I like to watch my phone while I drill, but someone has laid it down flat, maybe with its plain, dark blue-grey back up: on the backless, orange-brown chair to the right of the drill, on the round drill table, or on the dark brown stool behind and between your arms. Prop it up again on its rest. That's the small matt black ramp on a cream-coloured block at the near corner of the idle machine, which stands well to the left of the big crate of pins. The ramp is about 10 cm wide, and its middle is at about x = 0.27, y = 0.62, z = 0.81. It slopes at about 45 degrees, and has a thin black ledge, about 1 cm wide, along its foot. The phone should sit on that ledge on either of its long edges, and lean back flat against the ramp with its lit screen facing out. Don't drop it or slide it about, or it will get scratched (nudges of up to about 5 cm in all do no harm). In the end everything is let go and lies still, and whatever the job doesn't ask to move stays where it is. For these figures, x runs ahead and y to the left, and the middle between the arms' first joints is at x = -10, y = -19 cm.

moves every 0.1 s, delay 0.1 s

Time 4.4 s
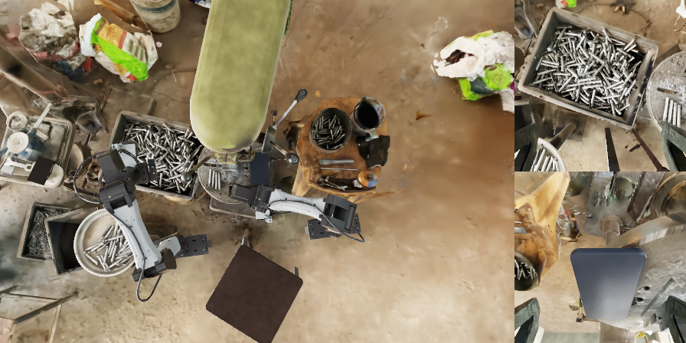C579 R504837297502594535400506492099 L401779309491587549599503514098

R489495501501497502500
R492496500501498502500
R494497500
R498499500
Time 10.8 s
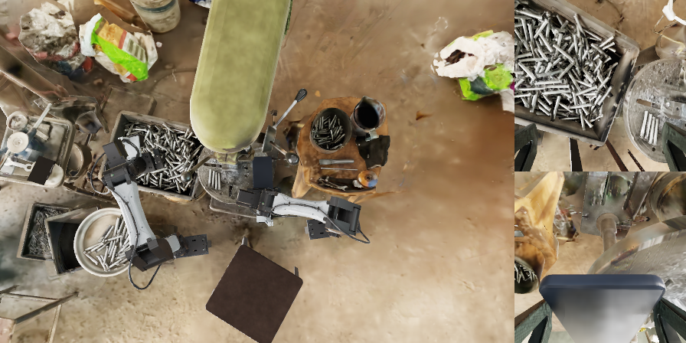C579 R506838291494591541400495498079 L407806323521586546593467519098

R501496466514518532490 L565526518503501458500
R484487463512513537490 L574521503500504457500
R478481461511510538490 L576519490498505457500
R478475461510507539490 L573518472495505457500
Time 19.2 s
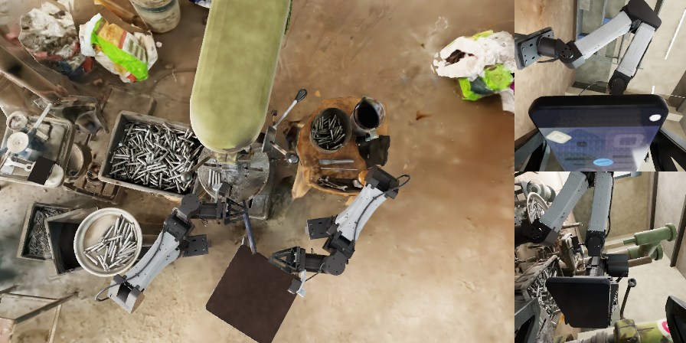C579 R512777234401498515504401517098 L490798272598517497517403517079

R513508508503506498500 L475576525507500514490
R507506508502506498500 L465562533511497512490
R504506506502505498500 L457547539515495510490
R501506506502504498500 L451522548520493509490
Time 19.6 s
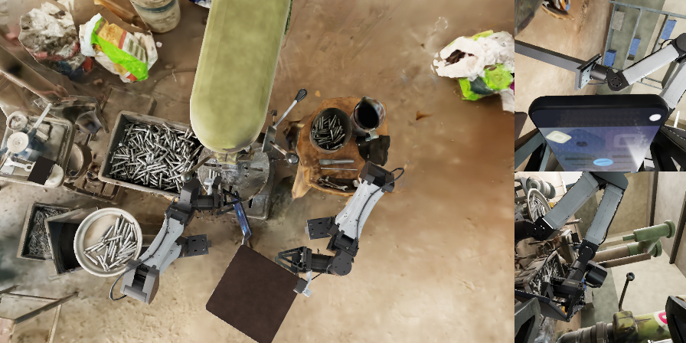C579 R515777235402499518504401516098 L479824284593538506535410525079

R501505504502503499500 L451501556525493509490
R500504503 L448482562529492511490
R500504503 L444479561526491514490
R501503503 L439478554522491517490
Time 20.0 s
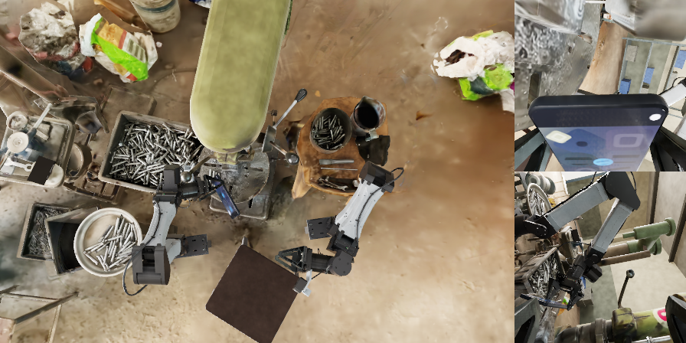C579 R515778236402499519504401515098 L460824303584547527545412516079

R501502502 L435478551520491519490
L430478544518492523490
L426479539515492525490
L422480531512494528490
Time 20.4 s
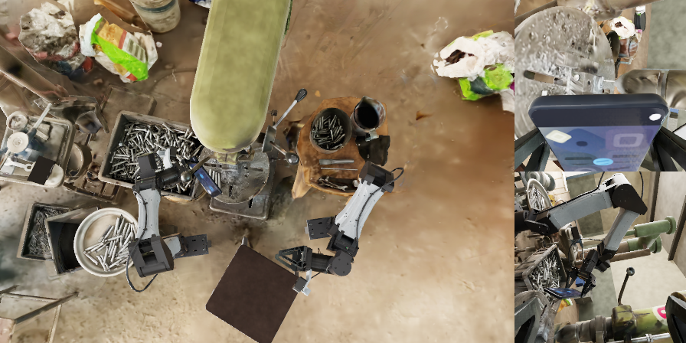C579 R515779237402499520504401514098 L437818319566560545562422512079

L419482525510495531490
L417485517507497534490
L416488510504499536490
L418492504500502537490
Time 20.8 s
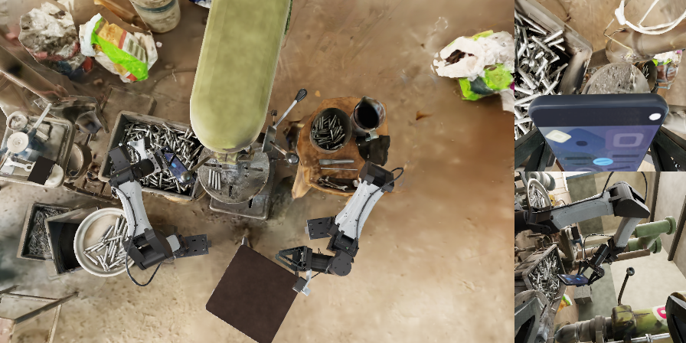C579 R515779237402499520504401514098 L410812325540574553583445514079

L419495500497504538490
L422498496494506537490
L422499493491507537490
L423500491489509536490
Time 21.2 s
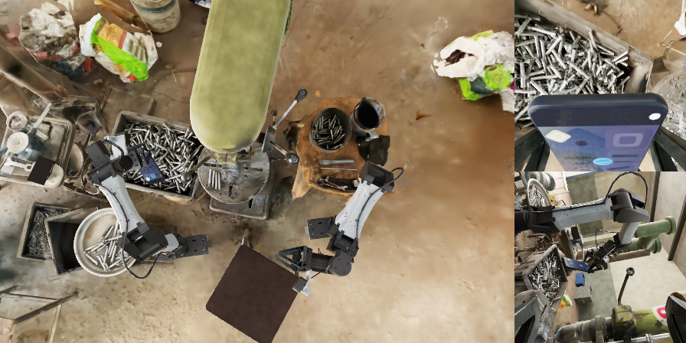C579 R515779237402499520504401514098 L386810326511586549597480514079

L422500491487510536490
L421499490485510536490
L419497489483510535490
L415494487481510535490
